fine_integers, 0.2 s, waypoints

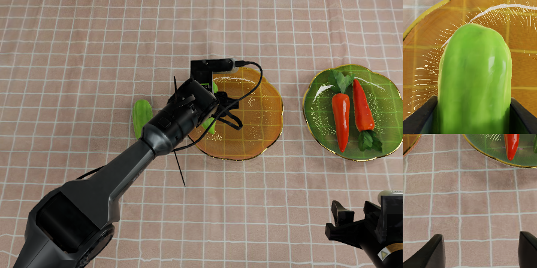R 209 -291 152, 58 1 -81, 0 -100 -2, 51. L 452 -29 61, 36 -10 -93, -2 -99 10, 43. Camera 154 -27 745, 31 2 -95, 1 -100 -2
20929,-29112,15176,-29745,138,-9544,5090,45151,-2926,6084,29851,52,5553,4290

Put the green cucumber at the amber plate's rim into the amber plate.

21008,-29400,15375,-29845,116,-9618,5202,45321,-5013,3064,29601,-85,5446,0
